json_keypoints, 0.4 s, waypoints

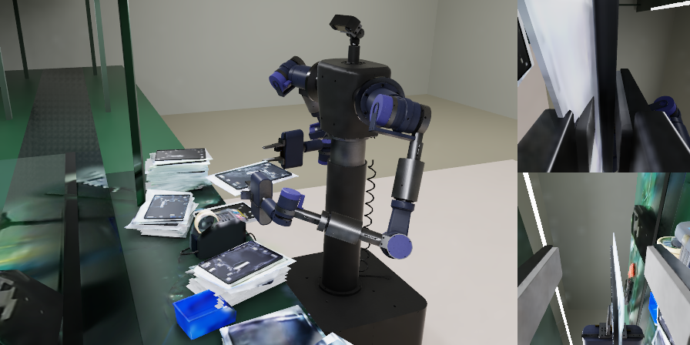R 247 -131 304, 98 18 0, 0 0 -100, 46. L 411 127 286, 0 -100 -1, 0 -1 100, 8. Camera 936 1677 930, -32 -88 -34, -94 34 0
{"right": {"points": [128.8, -152.4, 303.9, 246.8, -130.9, 337.3, 247.0, -131.0, 271.0]}, "left": {"points": [410.3, 246.8, 286.5, 410.5, 126.7, 299.9, 410.5, 126.9, 271.7]}}

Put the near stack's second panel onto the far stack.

{"right": {"points": [128.8, -152.3, 304.1, 246.7, -130.7, 337.0, 246.9, -130.9, 271.7]}, "left": {"points": [421.5, 147.1, 311.0, 460.7, 40.3, 350.6, 463.6, 36.1, 331.3]}}
